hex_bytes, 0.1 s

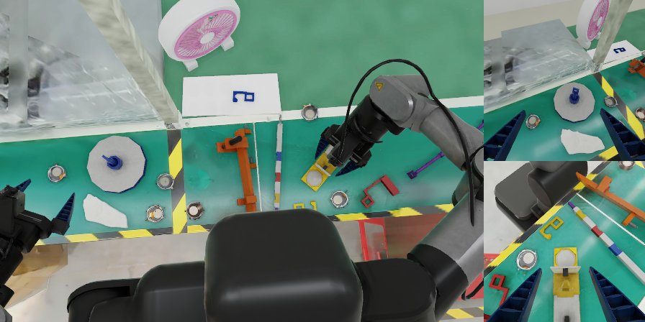R 225 1041 170, -37 82 -44, -76 1 65, 65. L -424 896 85, 24 56 79, 96 0 -29, 101. Camera 1147, 0 99 17, 100 0 0

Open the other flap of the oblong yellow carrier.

80986F6B27E67CE7EE5A0800800800800800800000
